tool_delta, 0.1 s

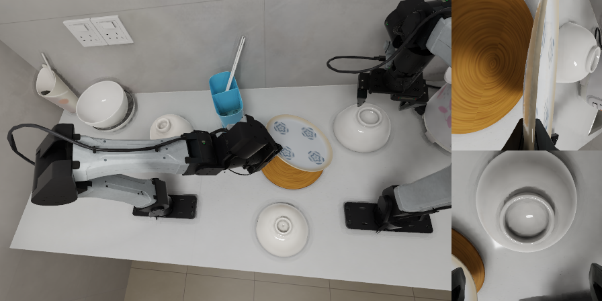R 303 568 353, 1 100 0, 97 -1 -25, 93. L 38 594 258, 65 68 35, 60 -74 32, 7. Camera 727, -15 90 40, 99 16 0

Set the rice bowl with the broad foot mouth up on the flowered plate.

R508502511501500500501 L503505498497501500493
